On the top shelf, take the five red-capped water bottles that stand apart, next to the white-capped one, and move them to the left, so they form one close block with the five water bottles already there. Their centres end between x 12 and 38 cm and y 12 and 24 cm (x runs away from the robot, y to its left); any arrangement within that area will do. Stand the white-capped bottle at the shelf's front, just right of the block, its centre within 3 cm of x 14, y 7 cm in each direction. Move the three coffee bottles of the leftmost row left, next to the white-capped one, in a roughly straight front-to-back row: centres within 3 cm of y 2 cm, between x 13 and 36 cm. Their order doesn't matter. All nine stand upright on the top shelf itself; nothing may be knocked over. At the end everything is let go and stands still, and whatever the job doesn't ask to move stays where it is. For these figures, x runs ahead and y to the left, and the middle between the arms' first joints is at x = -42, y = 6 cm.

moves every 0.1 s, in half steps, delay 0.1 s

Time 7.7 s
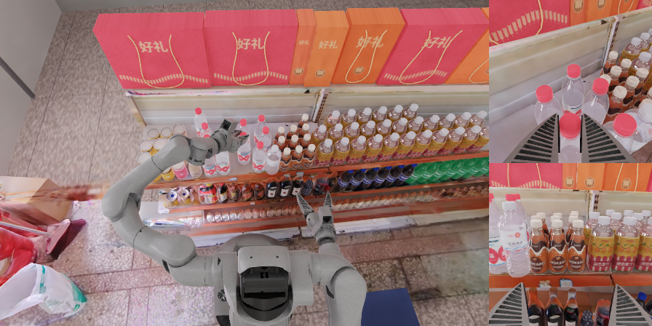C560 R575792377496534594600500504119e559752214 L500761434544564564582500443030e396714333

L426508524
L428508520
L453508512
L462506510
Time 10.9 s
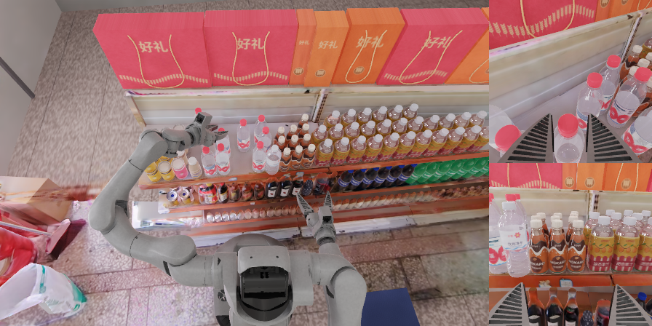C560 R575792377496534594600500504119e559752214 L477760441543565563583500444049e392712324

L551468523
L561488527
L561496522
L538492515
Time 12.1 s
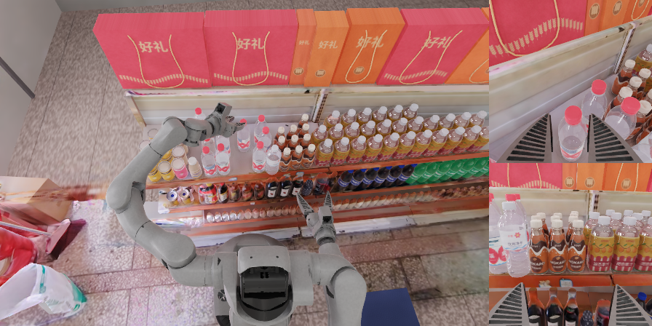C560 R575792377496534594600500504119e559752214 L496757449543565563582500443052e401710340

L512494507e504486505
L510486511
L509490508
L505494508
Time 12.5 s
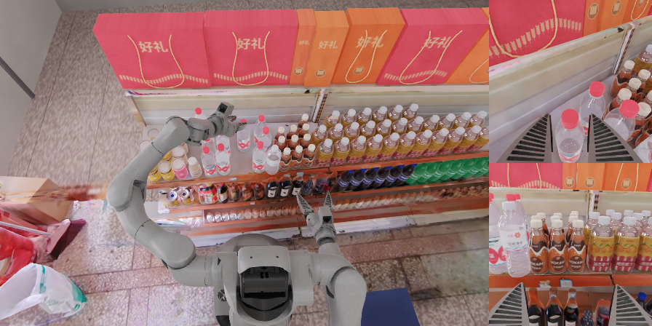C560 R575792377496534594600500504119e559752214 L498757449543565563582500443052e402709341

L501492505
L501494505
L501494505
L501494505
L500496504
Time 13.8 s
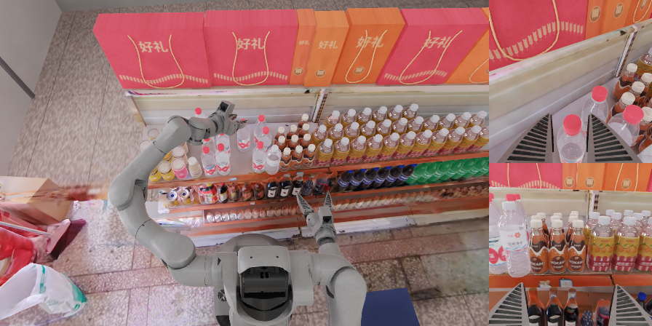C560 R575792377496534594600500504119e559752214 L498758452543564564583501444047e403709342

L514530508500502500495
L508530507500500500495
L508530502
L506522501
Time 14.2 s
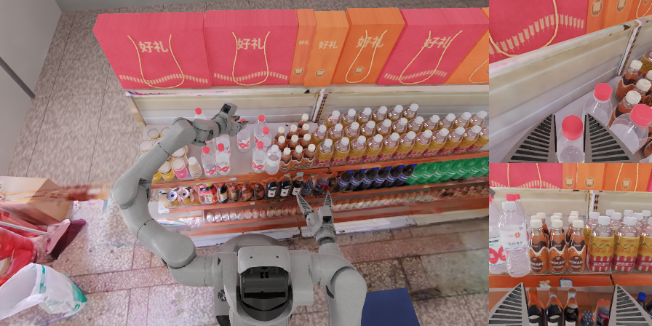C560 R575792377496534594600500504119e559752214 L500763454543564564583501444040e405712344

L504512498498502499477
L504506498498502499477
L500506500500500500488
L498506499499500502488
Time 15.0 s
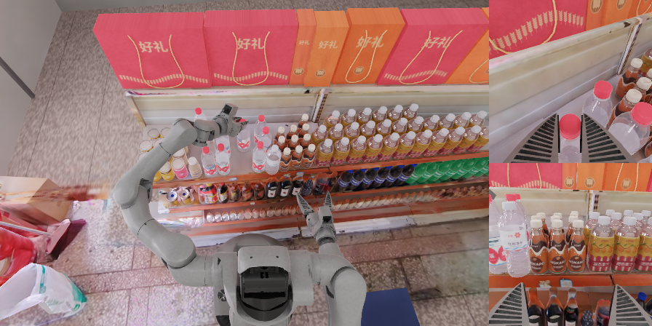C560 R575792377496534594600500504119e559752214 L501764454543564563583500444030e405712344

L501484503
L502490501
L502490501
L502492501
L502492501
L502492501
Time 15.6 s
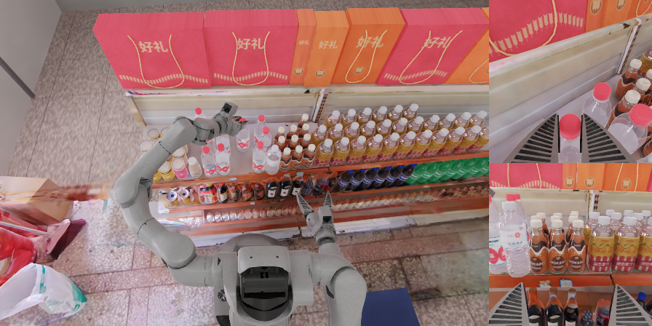C560 R575792377496534594600500504119e559752214 L501763454543564564583501444030e406711344

L502496501
hold
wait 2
L485498503500496500490
L468496507500492500490
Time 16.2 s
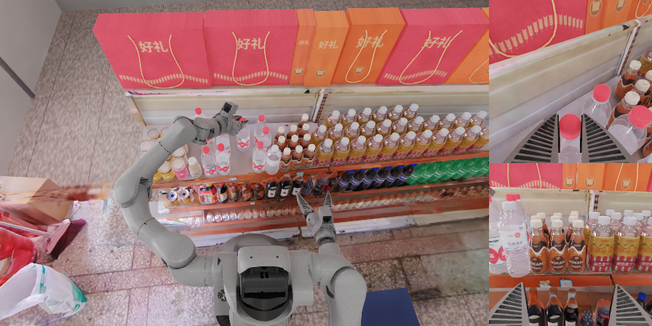C560 R575792377496534594600500504119e559752214 L501762454543564564583501444030e405711344

L445498514500490500490
L433500519500490500490
L425502521500490500490
L425504521500490500490
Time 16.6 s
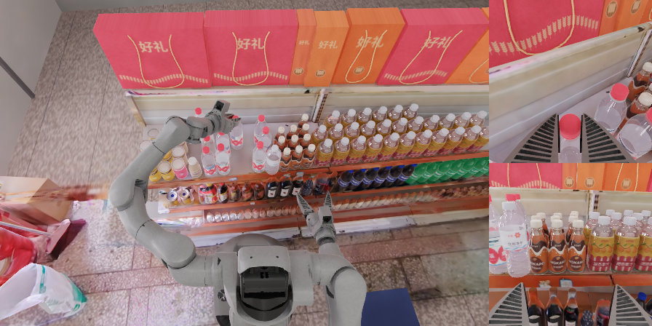C560 R575792377496534594600500504119e559752214 L489761458538564567586500450030e402710341

L452506511500492500490
L459506503500494500490
L456504500500494500490
L457502502500494500490
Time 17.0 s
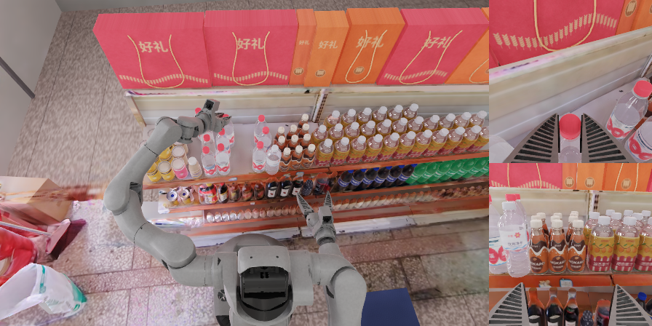C560 R575792377496534594600500504119e559752214 L480761459536564568589500453030e400710338

L468500502
L478504498
L479510497
L481512496
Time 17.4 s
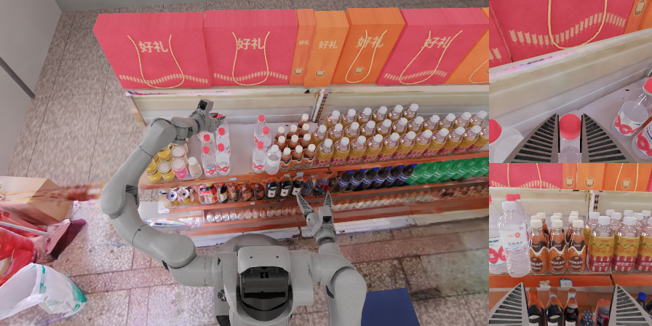C560 R575792377496534594600500504119e559752214 L474762459534564568589500455030e398710335

L488506497
L495506501
L499508502
L501512503
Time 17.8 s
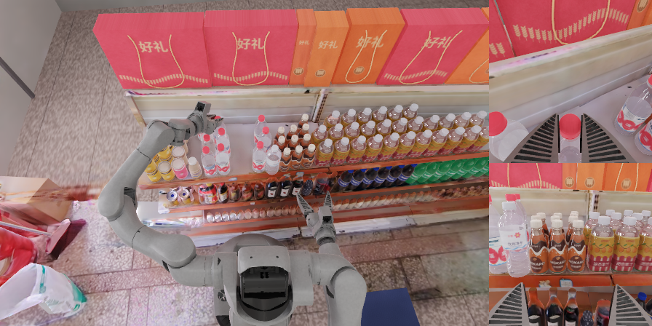C560 R575792377496534594600500504119e559752214 L472764458534564568589500455030e396710333

L502512501
L500512500
L500510500500498500516
L500508500500498500516
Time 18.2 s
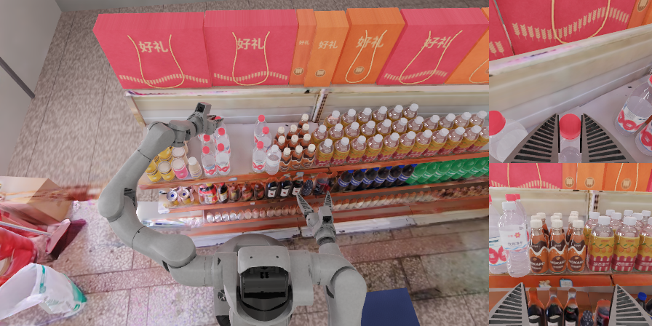C560 R575792377496534594600500504119e559752214 L472765459534564569590500456033e396711333

L501508498500500500512
L502508497
L501508498
L499508497
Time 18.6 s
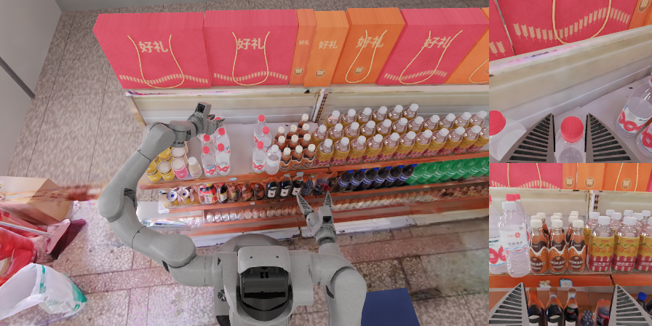C560 R575792377496534594600500504119e559752214 L472765459534564569590500456044e396711333

L498506499
L500504500
hold
hold
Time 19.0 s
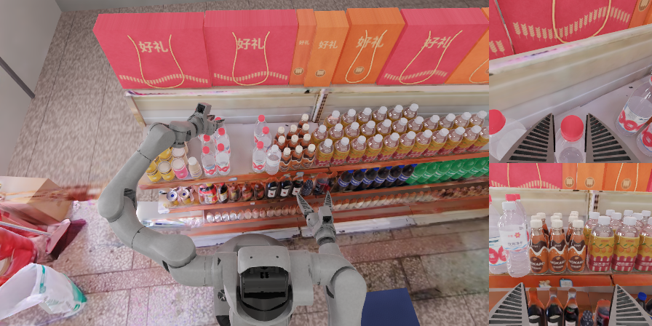C560 R575792377496534594600500504119e559752214 L472765459534564569590500456044e396711333

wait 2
L500470500500500500505
L500438500500500500505
L512436488500502500507
L524448479500506500505
L540474463499506502500
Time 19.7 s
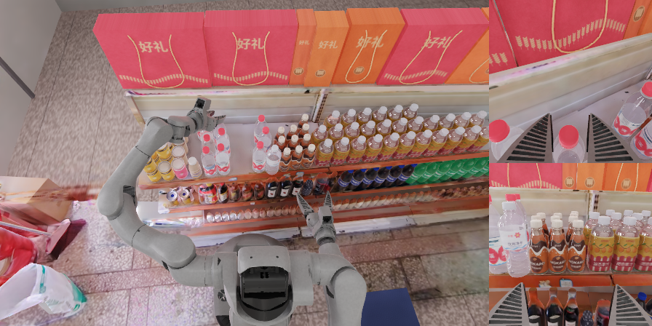C560 R575792377496534594600500504119e559752214 L474757457535564569589500455051e397708333

L551488453501506503500
L554496451502506501500
L553496453501504498500
L554500451500504500500
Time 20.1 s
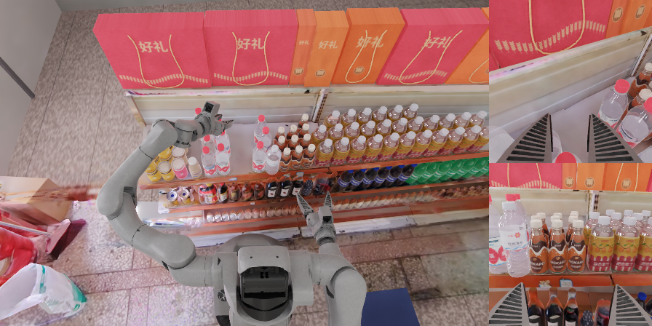C560 R575792377496534594600500504119e559752214 L484754448537564567588500452052e397707333

L553500453500506500500
L556502452500506500500
L557504450500506500500
L558504448
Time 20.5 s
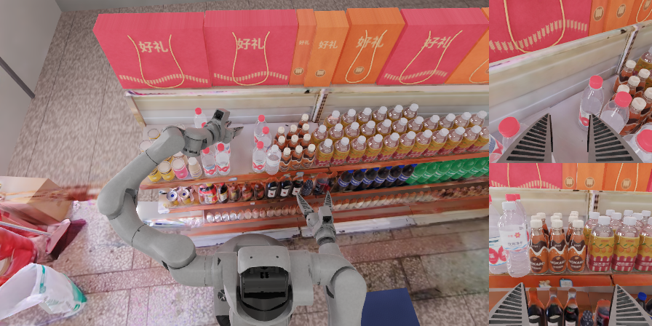C560 R575792377496534594600500504119e559752214 L494754439539564566586501449052e397708334

L557504450500504500500
L558504448500506500500
L553504453498506499500
L534502469e504480505
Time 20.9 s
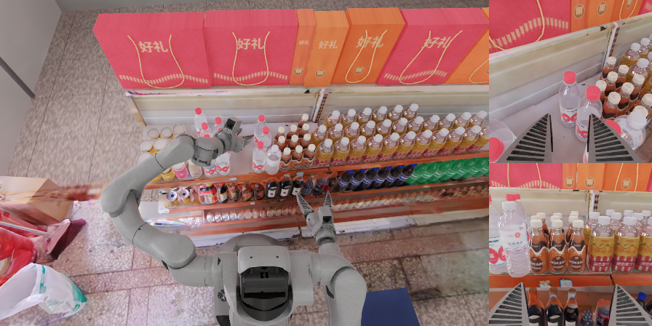C560 R575792377496534594600500504119e559752214 L506756428541564565584500446052e399708336

L528500477e503474502
L526486480503502499500
L527492478
L524498479
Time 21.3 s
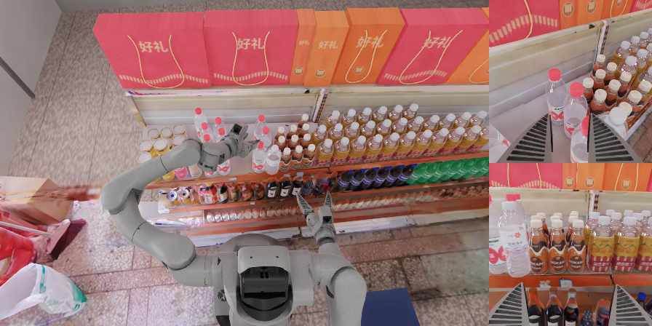C560 R575792377496534594600500504119e559752214 L511756424542564564584500445052e400705337

L519500483e503478499
L515498486500504500500e502472497
L510484494
L508492495
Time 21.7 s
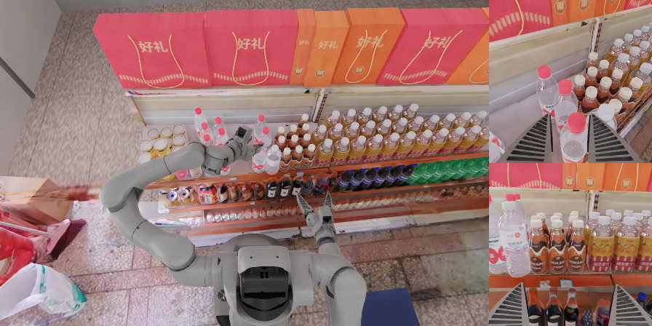C560 R575792377496534594600500504119e559752214 L515757421543565563583500444052e401703338

L507498492
L510498492e502476497
L511498490e502470497
L505482499
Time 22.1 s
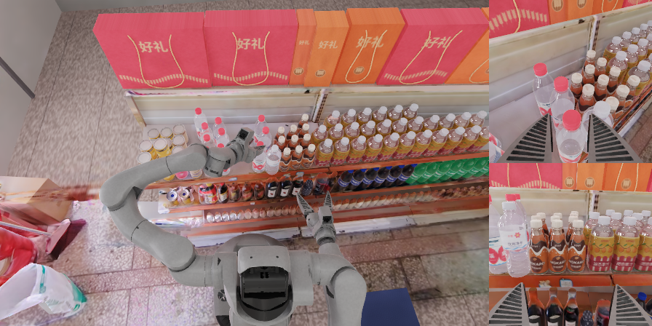C560 R575792377496534594600500504119e559752214 L516758420543565563583500444052e401701338

L503490499
hold
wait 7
L506518510500500500493
L512532519500500500493
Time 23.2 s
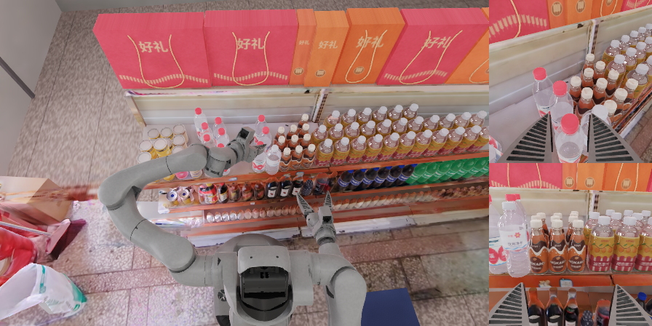C560 R575792377496534594600500504119e559752214 L517757420543564564583500444051e402699338

L511532516
L509528512500500500496
L506528510500500500495e506498506
L503526506e505494503
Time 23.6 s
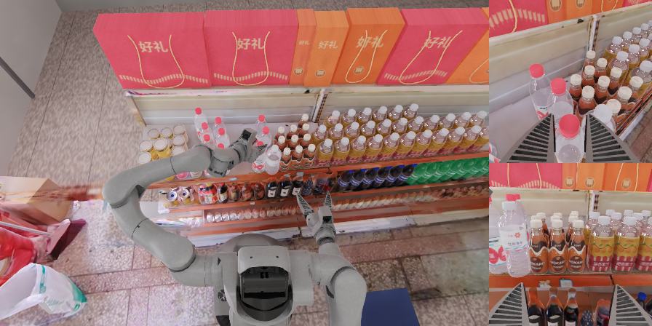C560 R575792377496534594600500504119e559752214 L519764422543565563583500444042e403702341

L501502510
L500498507503500499477
L500500504502500501477
L498500503500500500488
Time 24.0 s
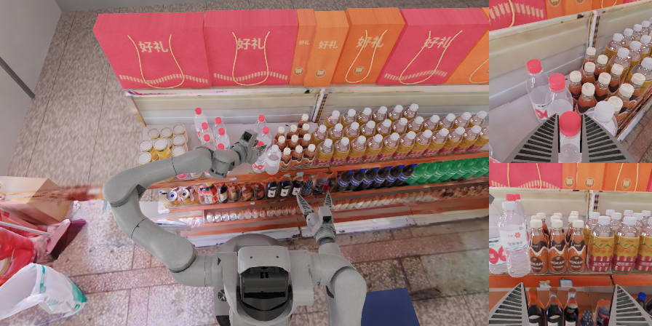C560 R575792377496534594600500504119e559752214 L520765423543564563582500443030e404701341

L498500503500500500488
L499500502500500500488
L499486502
L499470502
L500474504
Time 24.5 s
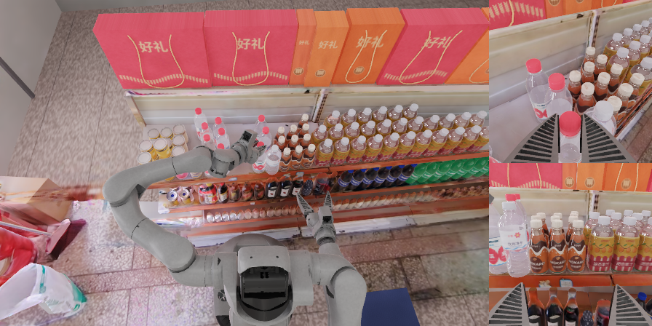C560 R575792377496534594600500504119e559752214 L520764422544565562582499443030e404700341

L498482508
L498492503e501488498
L498492503
L501490505
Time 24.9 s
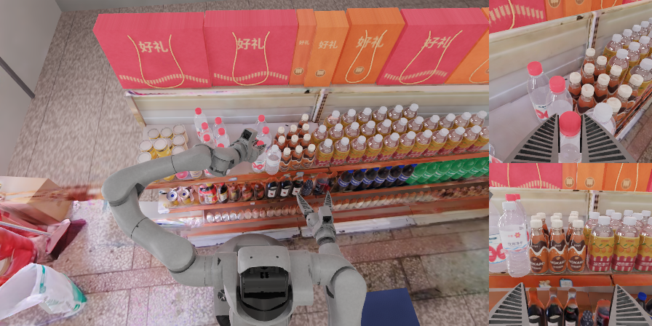C560 R575792377496534594600500504119e559752214 L519763422543565563582500443030e404699341

L502490504
L501496503
hold
hold
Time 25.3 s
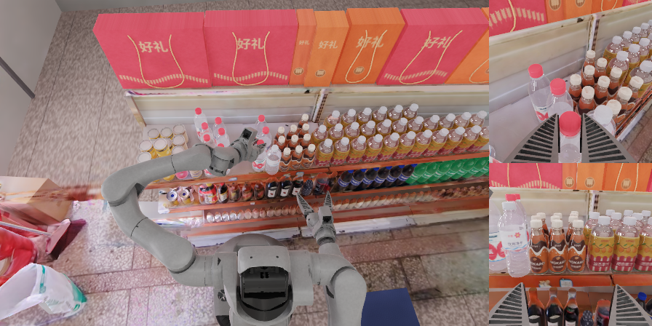C560 R575792377496534594600500504119e559752214 L519762423543564563582500443030e404698340

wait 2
L485500505
L469500510
L443500518
L428500520
L444502516
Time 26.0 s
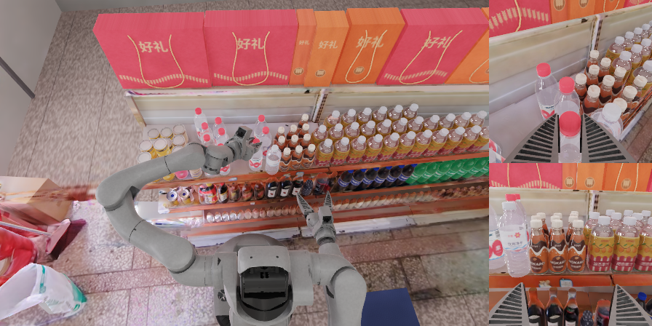C560 R575792377496534594600500504119e559752214 L513762425544564563582499443030e400698336

L444502516
L437502516
L446504517
L452506514
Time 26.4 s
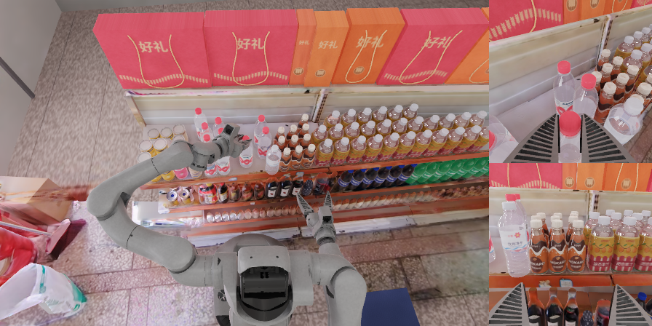C560 R575792377496534594600500504119e559752214 L502761428544564563582500443030e395698329

L454504510
L451504513
L463504508
L471508506
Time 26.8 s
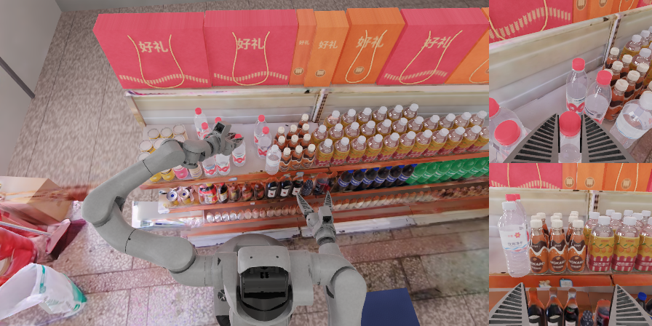C560 R575792377496534594600500504119e559752214 L495762430544564563582500443030e393699325

L475512506
L479512504
L483510502
L490512501
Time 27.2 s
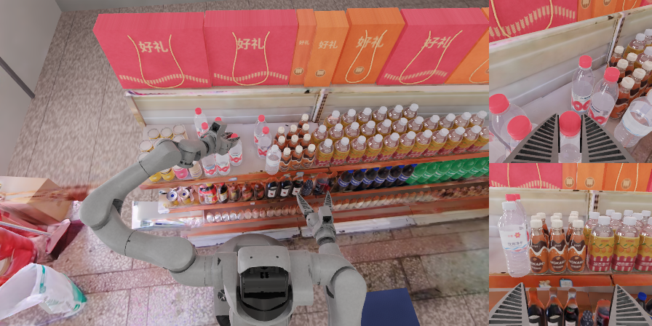C560 R575792377496534594600500504119e559752214 L491763432544564563582500443030e392699323

L494514499
L497516498e497516501
L498516499e497518501
L499526495
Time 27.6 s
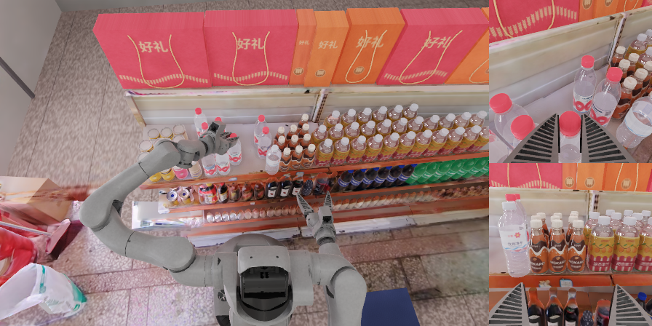C560 R575792377496534594600500504119e559752214 L490763432544563564583500444030e391701322

L499518495499500502516
L498506499501500503516
L497506498499500502512
L498506496
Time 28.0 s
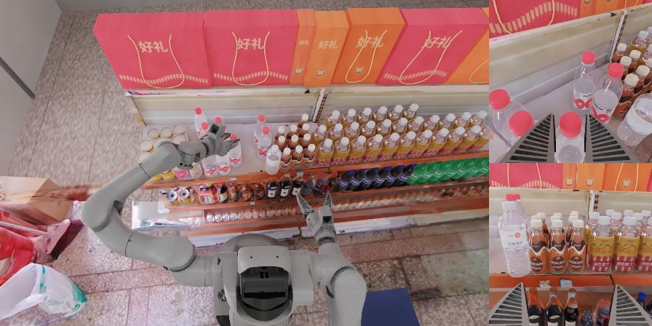C560 R575792377496534594600500504119e559752214 L490765432543564564583500444044e391702322

L498506496
L498508496
L498506496
L499506497
L499504497
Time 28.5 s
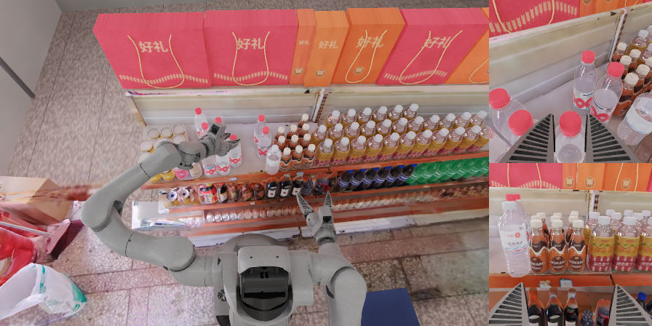C560 R575792377496534594600500504119e559752214 L490766432543564564583500444044e391702323

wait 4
L500470500500500500505
L500438500500500500505
L516432509503500499507
L531444511503500499505
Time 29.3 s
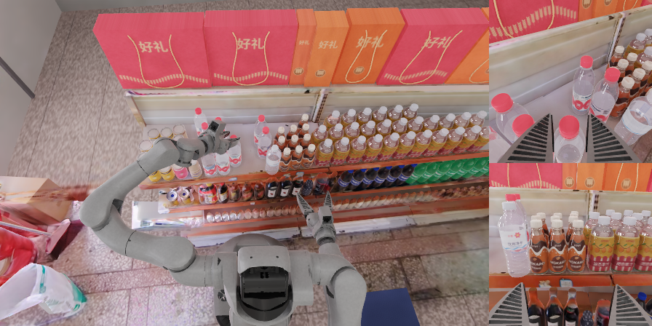C560 R575792377496534594600500504119e559752214 L490760431543564563583500444049e392700323

L555470514
L569486517
L571496514
L571496514e538512557
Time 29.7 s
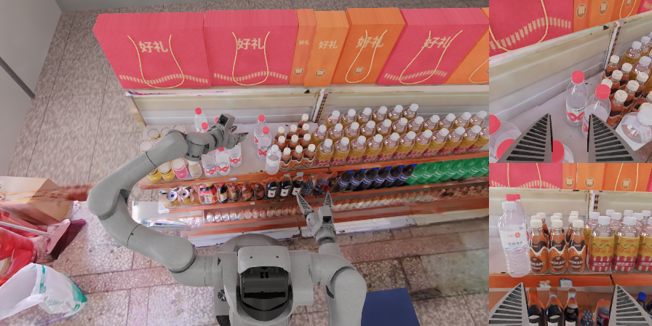C560 R575792377496534594600500504119e559752214 L500755434543564563583501444052e397698331

L573498515e540514558
L569512508
L545506506
L536502505
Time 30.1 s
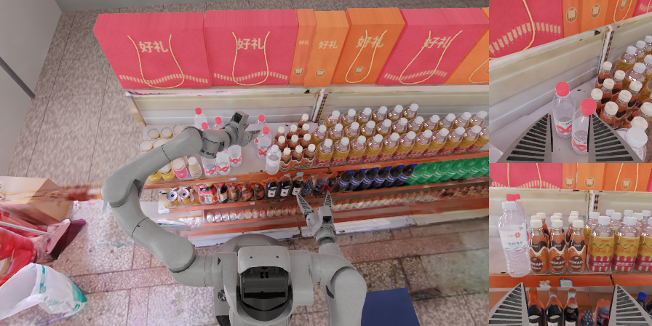C560 R575792377496534594600500504119e559752214 L512755436543564564582501443052e404699341

L533504508
L534504506
L529502506
L523502504
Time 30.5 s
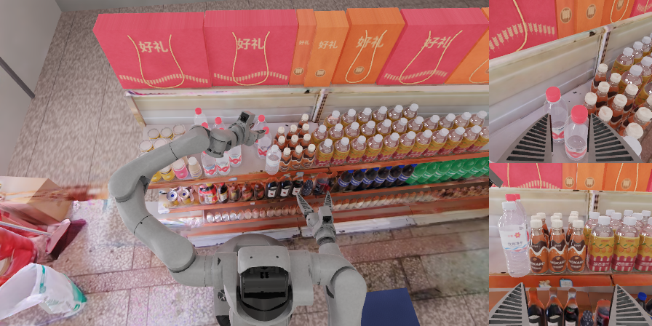C560 R575792377496534594600500504119e559752214 L518756438543564564582501443052e408700345

L519502504
L516502505e514484508
L513502505e512482507
L515486506
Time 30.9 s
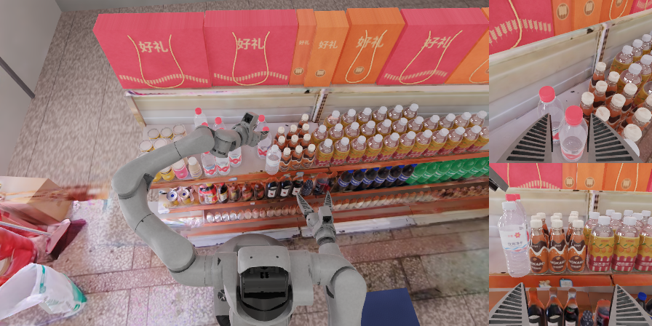C560 R575792377496534594600500504119e559752214 L521758438543565563582501443052e410699347

L516492505
L514498504
L507498504
L502498504
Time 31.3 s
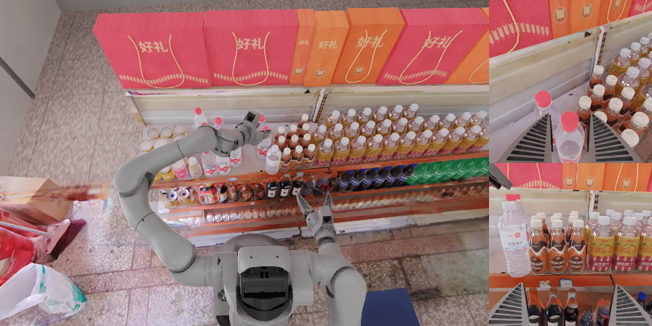C560 R575792377496534594600500504119e559752214 L523757438544564563582500443052e411698348

L501496503
L501496503
L501498503
hold
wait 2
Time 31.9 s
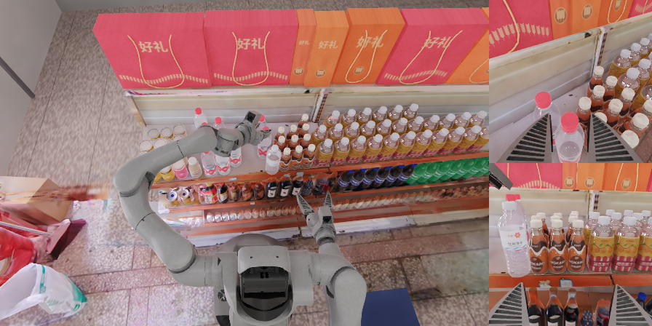C560 R575792377496534594600500504119e559752214 L523757439544564564582500443052e412698348

L507518511500500500493
L513532521500500500493
L515532518
L511530509498500499496
L509528505
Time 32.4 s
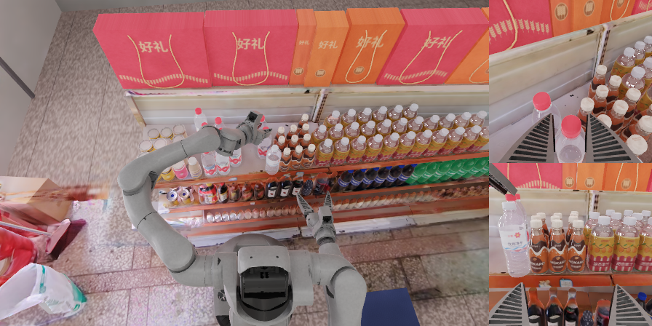C560 R575792377496534594600500504119e559752214 L525761442543564564583500444044e414700350

L507526504
L503518502
L502510501500500500476
L502504501500500500476
